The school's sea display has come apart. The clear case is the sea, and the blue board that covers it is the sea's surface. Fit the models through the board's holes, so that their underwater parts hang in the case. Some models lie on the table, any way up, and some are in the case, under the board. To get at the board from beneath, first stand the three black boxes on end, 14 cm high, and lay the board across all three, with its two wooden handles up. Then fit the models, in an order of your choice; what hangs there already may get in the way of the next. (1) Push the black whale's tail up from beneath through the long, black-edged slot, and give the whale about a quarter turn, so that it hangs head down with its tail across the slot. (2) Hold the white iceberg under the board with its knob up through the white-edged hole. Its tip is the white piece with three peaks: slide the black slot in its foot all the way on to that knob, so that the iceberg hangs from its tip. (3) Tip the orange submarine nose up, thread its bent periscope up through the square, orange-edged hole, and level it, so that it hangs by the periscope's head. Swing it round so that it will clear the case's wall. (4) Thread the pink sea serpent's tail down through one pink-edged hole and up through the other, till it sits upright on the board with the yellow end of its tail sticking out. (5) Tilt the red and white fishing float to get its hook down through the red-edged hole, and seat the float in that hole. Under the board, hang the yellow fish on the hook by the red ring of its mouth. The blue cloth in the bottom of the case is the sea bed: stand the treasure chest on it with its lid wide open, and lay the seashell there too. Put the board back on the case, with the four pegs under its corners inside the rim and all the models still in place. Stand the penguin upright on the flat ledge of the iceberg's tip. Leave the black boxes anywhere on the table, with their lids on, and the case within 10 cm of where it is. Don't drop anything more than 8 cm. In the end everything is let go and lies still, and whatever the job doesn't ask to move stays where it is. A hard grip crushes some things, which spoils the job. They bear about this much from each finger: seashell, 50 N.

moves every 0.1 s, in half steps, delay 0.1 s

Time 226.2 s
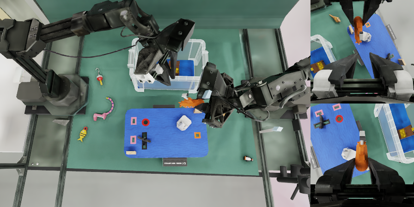C572 R534648291452587514527499596026 L504623304548580464460483410023

R571522466491484478490 L421514483508492514500
R569524469493484477490 L420518486508492514500
R569526469494484479490 L419522491510490513500
R569528469494482479490 L418526493510492513500
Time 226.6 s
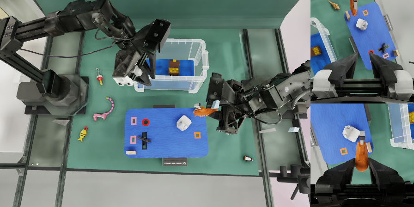C572 R544653287463593508520499598026 L491622303547583469467485407023

R565534468495482476490 L419530495509492512500
R561538470495482476490 L418534499510490513500
R558542471497484475490 L422536502510490513500
R550550470497484475490 L424540504509490512500
